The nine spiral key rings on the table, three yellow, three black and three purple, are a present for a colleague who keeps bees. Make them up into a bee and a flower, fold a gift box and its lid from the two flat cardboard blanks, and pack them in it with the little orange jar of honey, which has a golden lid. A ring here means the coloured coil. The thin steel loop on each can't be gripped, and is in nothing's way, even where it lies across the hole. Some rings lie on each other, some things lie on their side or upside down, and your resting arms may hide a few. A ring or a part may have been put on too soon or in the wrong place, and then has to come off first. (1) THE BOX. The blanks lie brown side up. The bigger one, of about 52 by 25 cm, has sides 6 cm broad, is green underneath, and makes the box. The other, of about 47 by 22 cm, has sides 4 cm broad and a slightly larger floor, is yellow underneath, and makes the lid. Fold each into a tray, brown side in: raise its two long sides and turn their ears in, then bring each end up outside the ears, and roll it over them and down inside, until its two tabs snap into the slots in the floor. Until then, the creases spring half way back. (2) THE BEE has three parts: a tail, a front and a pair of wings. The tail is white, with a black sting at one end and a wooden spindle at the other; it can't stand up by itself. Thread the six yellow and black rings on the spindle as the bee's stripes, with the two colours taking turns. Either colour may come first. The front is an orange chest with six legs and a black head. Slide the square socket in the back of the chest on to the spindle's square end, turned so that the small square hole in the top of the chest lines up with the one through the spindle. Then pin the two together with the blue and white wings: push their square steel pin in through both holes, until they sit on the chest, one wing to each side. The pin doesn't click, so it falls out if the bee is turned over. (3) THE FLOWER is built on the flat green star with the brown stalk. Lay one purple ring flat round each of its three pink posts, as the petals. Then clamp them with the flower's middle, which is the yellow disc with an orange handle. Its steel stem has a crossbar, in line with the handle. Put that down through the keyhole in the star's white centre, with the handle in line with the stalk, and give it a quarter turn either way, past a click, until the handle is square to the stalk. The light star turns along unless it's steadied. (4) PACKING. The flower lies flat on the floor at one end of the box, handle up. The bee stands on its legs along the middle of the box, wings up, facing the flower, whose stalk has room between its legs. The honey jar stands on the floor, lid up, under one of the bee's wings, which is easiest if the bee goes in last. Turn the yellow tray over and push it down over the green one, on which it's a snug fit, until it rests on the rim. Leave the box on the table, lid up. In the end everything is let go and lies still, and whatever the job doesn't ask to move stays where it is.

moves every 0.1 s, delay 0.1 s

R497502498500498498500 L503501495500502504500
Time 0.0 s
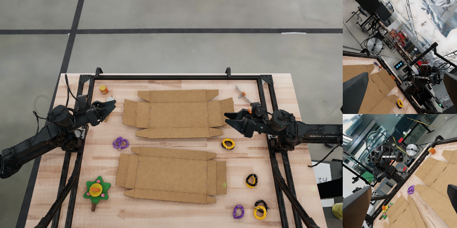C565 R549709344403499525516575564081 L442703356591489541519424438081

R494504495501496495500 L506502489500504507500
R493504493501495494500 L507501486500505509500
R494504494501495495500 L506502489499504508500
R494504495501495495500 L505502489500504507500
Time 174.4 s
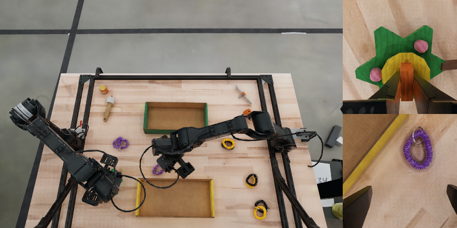C565 R496749307476596483437498578080 L432742287502600498464499407012

R511499501501501499500 L514496506501507500490
R511500501 L514496506500506500490
R510499501 L513496505500505500490
R510499501501500500500 L512497505500506500490
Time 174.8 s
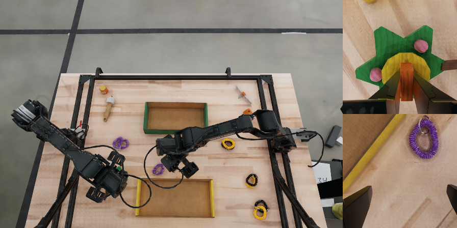C565 R500749307477596484437498578080 L437740290501600498456499410012

R511499501 L512496505500506500490
R512499501501500499500 L513497506500506500490
R512499501 L514497505500506499490
R511499501 L514497506501506500490
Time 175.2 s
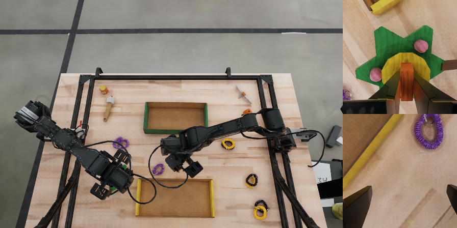C565 R505748308477596485437497578080 L442739292501600498449499414012

R511500501501500499500 L514496506501507500490
R511499501 L514496506500506500490
R512499502 L514497505500506499490
R512499501501500500500 L514497506500506500490
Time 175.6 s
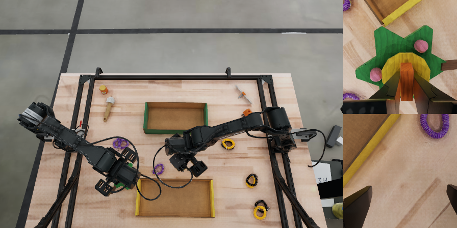C565 R509747308478597486437497578080 L448738294501600498442499419012

R511499501 L513497506500507500490
R511499502501500499500 L513497506500506500490
R512499501 L514498505500506500490
R507499501 L509499503500504500490
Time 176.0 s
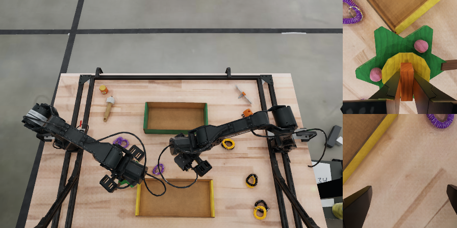C565 R513747309479597487437497578080 L453737296501600498435499424012

R508499500501500500500 L509498504500504500490
R510499501 L511498504500505500490
R512499502501500499500 L514498506501506500490
R512499502 L514498506501506499490
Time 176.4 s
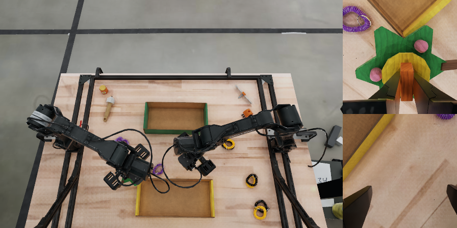C565 R517746310479597488437496578080 L457736298500600498430499428012

R512499501501500499500 L514498506500506499490
R512499501 L513498506500506500490
R507500501 L508499504500504500490
R507499501501500500500 L509499503500504500490
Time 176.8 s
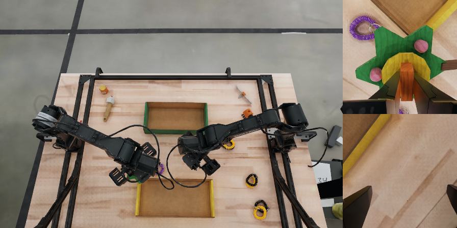C565 R521746310480597489438496578080 L462736300501600498425500434012

R510499501 L511499504500505500490
R513499501501500499500 L515498506501506500490
R512499501 L514499506501507500490
R512499501 L514499506500506500490
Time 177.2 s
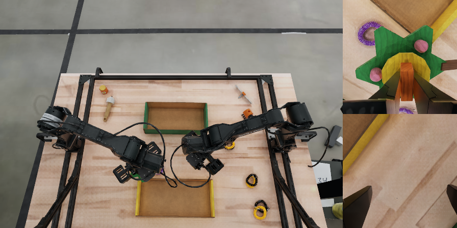C565 R525745311480598490438495578080 L467736301500600499420499440012

R512499502501500499500 L513499506500506500490
R512500502 L513499506500506500490
R512499502 L514500506501506500490
R513499502501500499500 L514500506501506500490
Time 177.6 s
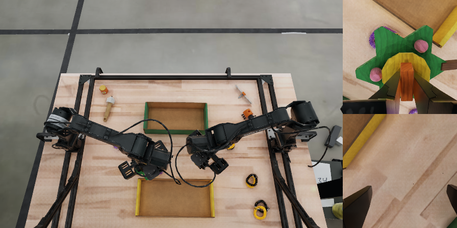C565 R530744312481598492438495578080 L472736304500600499415499447012

R512499501 L514500506500507499490
R512499501501501499500 L514500506500507499490
R511499501 L513500506500505500490
R511498501501500500500 L513501506500506500490
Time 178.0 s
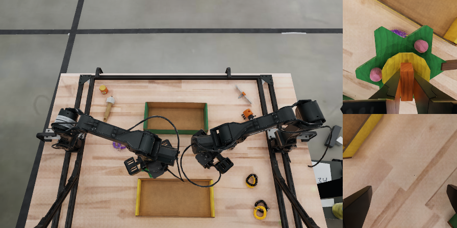C565 R534744312482598493438494578080 L477736306500600499411500454012

R513499502 L513501506501506500490
R513499502501500499500 L514502506501507500490
R514500501 L514502506501507500490
R513499501501500499500 L514502506500507500490
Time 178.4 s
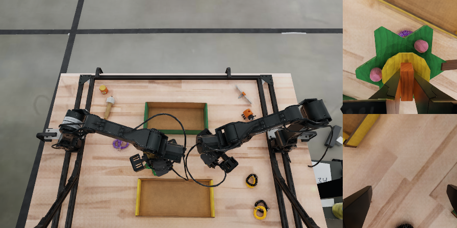C565 R539743313482598494438494578080 L483737308500600499407500463012

R510500501 L510501505500505500490
R510499502501500499500 L510502505500505500490
R512499502 L512503505501506500490
R514498502501501499500 L514504505501508500490
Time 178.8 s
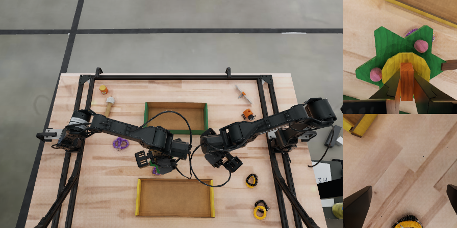C565 R543742314483598495438493578080 L487738310500600499405500470012

R514499502 L514503506500507500490
R513499501502500500500 L513504506500507500490
R509500501 L509502505501505500490
R509499501 L508504503501505500490
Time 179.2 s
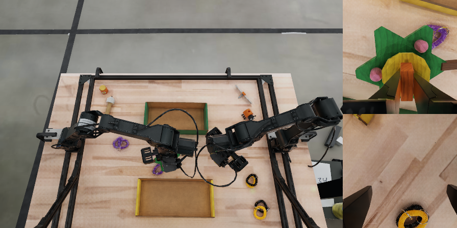C565 R548742314483599497438492578080 L492739313500600499402499479012

R510499502501500499500 L510504504500506500490
R511499501 L510505505500506500490
R510499501 L510504505500505500490
R509499501 L509503503500505499490
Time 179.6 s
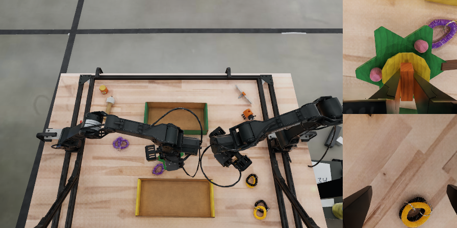C565 R552741315484599497438492578080 L496741314499600500401499486012

R508499501501501499500 L508503503500505499490
R508499501 L507504503500504500490
R505500501 L504502502
R505501500 L503502501501502500490
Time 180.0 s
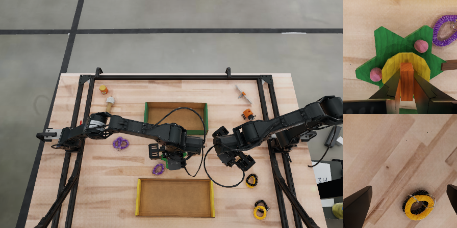C565 R555741315485599499439491579080 L498743315500600500400500491012

R506500500 L504503502501503500490
R507500501 L505503503500503500490
R506500501 L504503502500503500490
R505500501501500499500 L504502502500503500490
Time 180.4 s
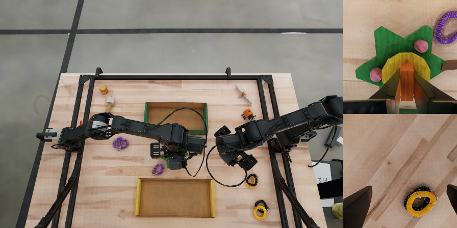C565 R557741316485599499439491578080 L500744316499600500400499494012

R505499500 L504502501
R505499500 L504502501500502500490
R505499501 L504503501500503500490
R506500501 L504503502
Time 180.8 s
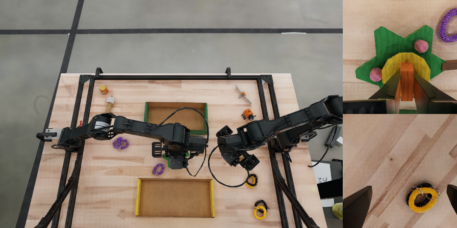C565 R559740316485599499438491578080 L501745316499600500400499498012

R506500501 L503502502500502500490
R505500501 L503502502500503500490
R505500501501500499500 L504502501
R504500500 L503502501500502500490
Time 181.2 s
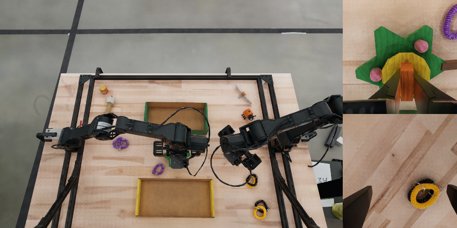C565 R560740316485599500438491578080 L502746317499600500400499502012

R502500500
hold
hold
hold
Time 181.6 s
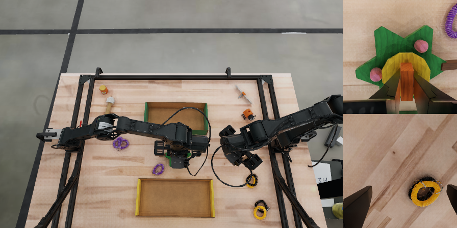C565 R561740316486599500438491578080 L503746317499600500400499502012

L500504500
L500508500
L500513500
L501514501
L500512500
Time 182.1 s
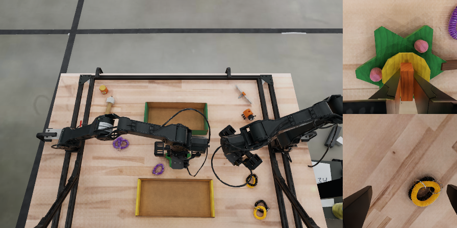C565 R561740316486599500438491578080 L503750317499600500400499502012

L500509500
L500508500
L500505500500500500515
L500502500500500500515
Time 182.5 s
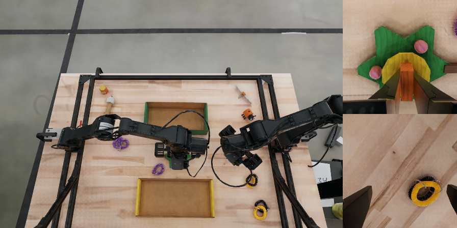C565 R561740316486599500438491578080 L503754317499600500400499502013

L500500500500500500513
hold
hold
hold
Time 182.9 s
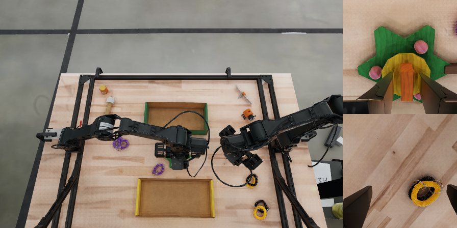C565 R561740316486599500438491578080 L503754317499600500400499502025

hold
L500494500
L500488500
L500485500
L499485500
L499485500500500500540
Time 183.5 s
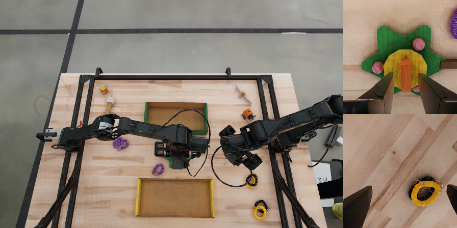C565 R561740316486599500438491578080 L503749317499600500400499502025

L500485500500500500540
L500485500500500500540
L500490500500500500524
L499497500500500500512
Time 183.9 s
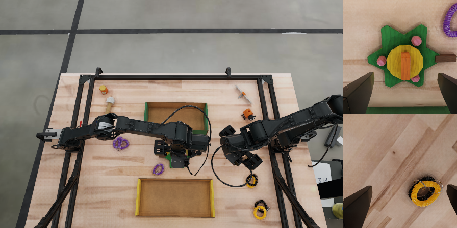C565 R561740316486599500438491578080 L503743317499600500400499502076

hold
hold
hold
hold
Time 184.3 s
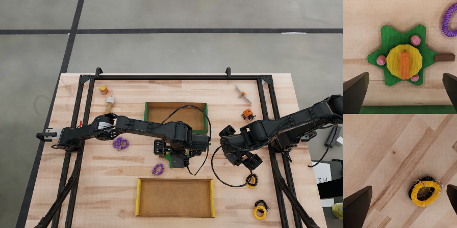C565 R561740316486599500438491578080 L503743317499600500400499502079

L498501500497495497500
L495501499494491494500
L494500500491488493500
L493499500490487492500
R495501500500498500500 L494498500491487493500
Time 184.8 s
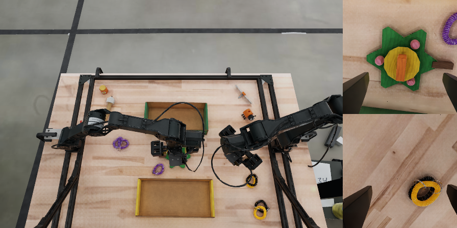C565 R561740316486599500438491578080 L500743317509599490401508487079

R489501500500495500500 L494498500493489494500
R486501501501494499500 L495497500494491494500
R486501500501494499500 L495496500493491494500
R486501500500494499500 L495496500493491495500
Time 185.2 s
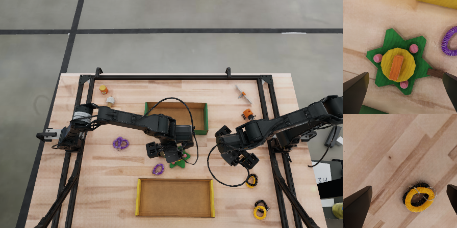C565 R556740317487599500433491574080 L498742317519597483405514473079

R486501501500494499500 L494496500493491495500
R485501501500494499500 L494496500494491494500
R485501500501493499500 L494496501494490494500
R485501500501494500500 L495495501494491495500
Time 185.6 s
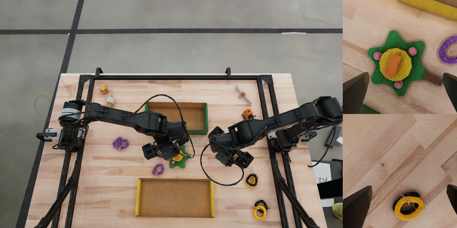C565 R551741317488599499427492568080 L496740317529593478411518459079

R486501500500494500500 L495495501493491495500
R485501501500494499500 L494495500493491494500
R485501501501494499500 L494496500493490494500
R485501500501493499500 L494496500493491495500
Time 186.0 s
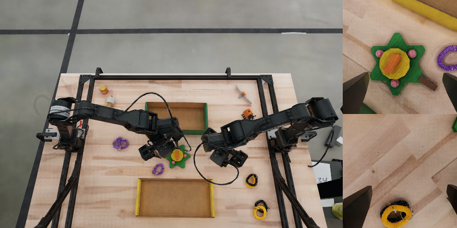C565 R545742317489599499421492561080 L493739317539588474418521446079

R485501501500494499500 L494497501493491495500
R485501501500493499500 L495496501494491494500
R486501500500494499500 L495497500494490494500
R485501500501494499500 L495497500493491495500
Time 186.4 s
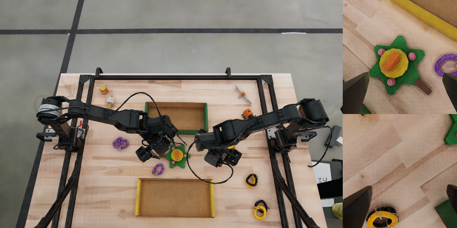C565 R539742317490600498416493554080 L491737317549583473428521434079

R485501500501494499500 L495498501493491495500
R491501500500496499500 L497499500496494497500
R491501501500496500500 L497500500496494496500
R488501501500495499500 L496500501495493495500
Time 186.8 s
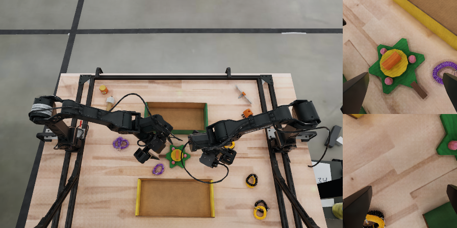C565 R535742317492600498413494548080 L490737317556578472435520426079

R485501501501494499500 L495500501494491495500
R491501500501496499500 L497500500496494497500
R491501500500496500500 L497501501496494497500
R488501501500495500500 L496502501495493495500
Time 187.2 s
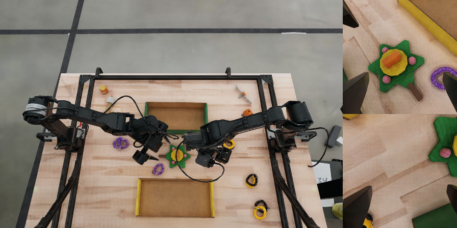C565 R530743317493600498410494543080 L488737317563573473444519419079

R485501500501493499500 L495503501493491494500
R485502501501493499500 L495504501493490495500
R485501501501494499500 L496505501493490495500
R486501501500494499500 L496505501493490494500
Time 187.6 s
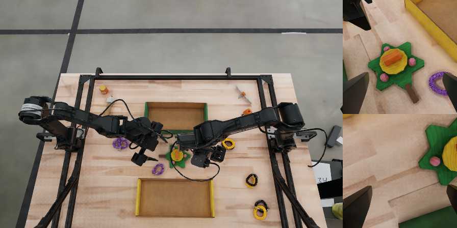C565 R524744317494600498406494534080 L486739317572565476457514411079

R485501500500494499500 L496508502494490494500
R485501500500494499500 L496509501494491495500
R486501500501494499500 L497510500494491495500
R486501501501494499500 L497510501494492495500
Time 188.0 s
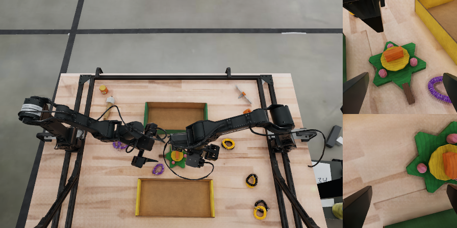C565 R518744317495600498403496526080 L485742317579558480469509405079

R486501501500494499500 L497510501495493496500
R487502501500494499500 L498510501496494497500
R492501500500496500500 L499506500497496498500
R493501500501497500500 L499504501498497498500
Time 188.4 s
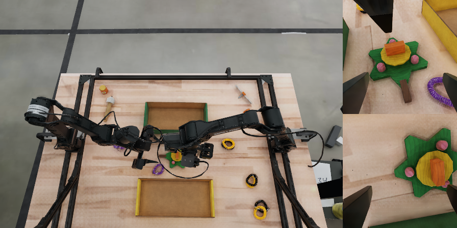C565 R513744318496600498402497518080 L484745317583553484478505403079

R492501500501497499500 L499505501498497499500
R490501501500496499500 L499505501498497499500
R492501500500496499500 L499505501498497499500
R494501500 L499503501
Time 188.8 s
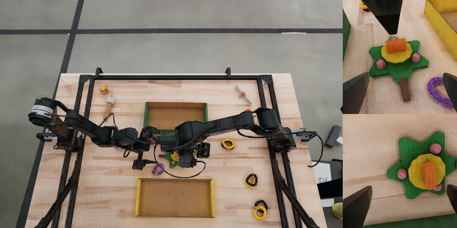C565 R510745318497600498401497513080 L484747318585551485481503402079

R495500500500498500500 L500503500499498499500
R495500501500498500500 L500503500
R494501500500497500500 L499504501499498499500
R495501500 L499504501
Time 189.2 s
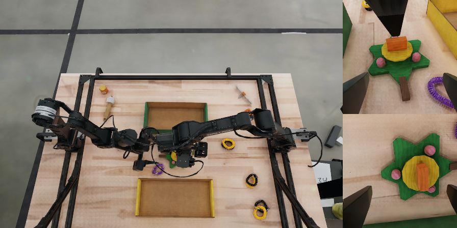C565 R508745318497600499401497510080 L484748317586550486483502401079

R495501500500498499500 L500503501499498499500
R495500500500498499500 L500503500
R497501500 L499502500
R496500500500498500500 L499502501499499499500
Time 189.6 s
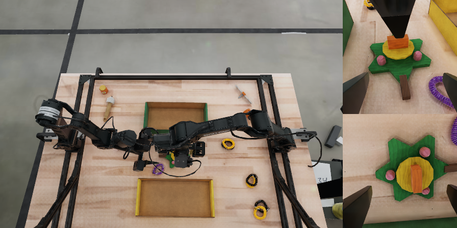C565 R506745318498600499400498508080 L483749317586549487485501401079

R495501501 L499503501
R495500500501497500500 L500502500499498499500
R495500500 L500503501
R495500500500498500500 L500503501499498500500
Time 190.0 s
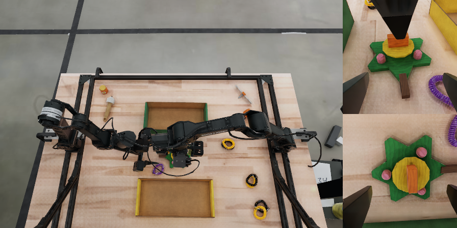C565 R504745318498600499400498505080 L483750317587548488487500401079

R495501500500498499500 L500503501
R497501500 L499502500499499499500
R498500500
hold
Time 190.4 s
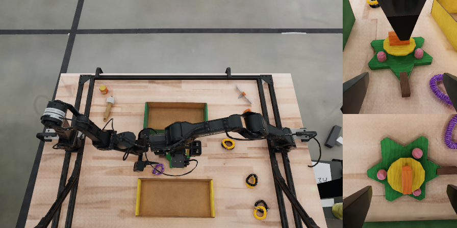C565 R503745318499600499400499503080 L483751318588547489488499401079

hold
hold
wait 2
R500503500500500500487 L501504500500500500474
R500506500500500500487 L501507500500500500474
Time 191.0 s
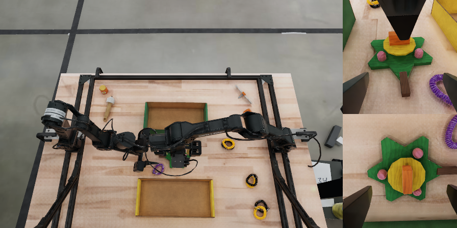C565 R503746318499600499400499503075 L483751318588547489488499401071

R500508500500500500478 L501507499500500500460
R500508500501500499485 L501506499500500500470
R500505500501500499491 L500505500500500500481
R500504501500500500486 L501504500500500500468
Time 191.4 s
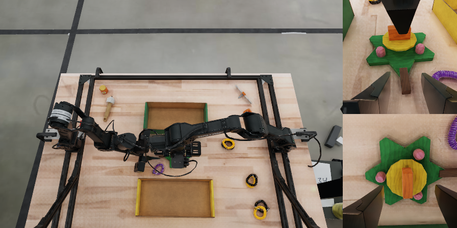C565 R503749318500600500400500503053 L483754318588547489488499401028

R500505501500500500486 L500505500500500500472
R501505500500500499491 L500505499500501500484
R500504499500500500493 L501504500
R500505499500500500494 L500504500
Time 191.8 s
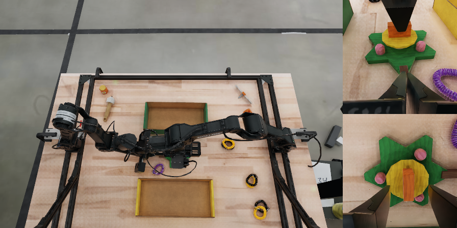C565 R503750318500600500400500503038 L484756318588547489488499401000

R501506500 L500504500
R500505500 L500504500
R500505500 L499504500
R500505500500500500493 L500503500
